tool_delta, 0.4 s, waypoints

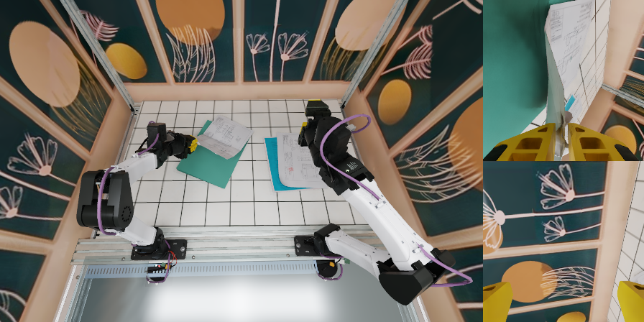R 208 488 446, -1 19 98, 2 98 -19, 73. L -200 726 510, 58 54 61, 21 -82 53, 8. Camera 845, 0 87 50, 100 0 0

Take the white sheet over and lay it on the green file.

R499504503499500498501 L489464479486496508492
